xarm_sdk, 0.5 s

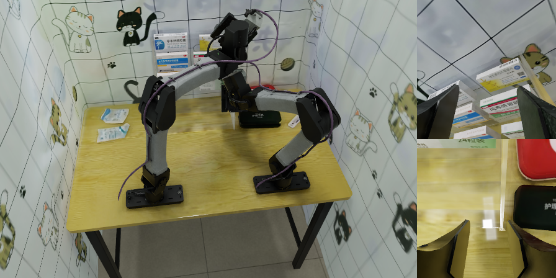R 305 -91 129, 81 4 -59, 0 -100 -8, 48. L 390 -74 404, 100 -8 1, -6 -81 -59, 72. Camera -692 134 1069, 66 -9 -74, -13 -99 0
right.set_servo_cartesian([305.0, -90.5, 129.2, -172.7, -53.8, -6.0])
right.set_gripper_position(465)
left.set_servo_cartesian([390.2, -73.8, 404.3, -89.3, -54.2, -95.4])
left.set_gripper_position(705)

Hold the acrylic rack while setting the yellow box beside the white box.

right.set_servo_cartesian([271.4, -105.9, 127.3, -180.0, -50.2, -1.4])
right.set_gripper_position(472)
left.set_servo_cartesian([381.0, -68.5, 396.2, -92.6, -51.3, -92.3])
left.set_gripper_position(703)
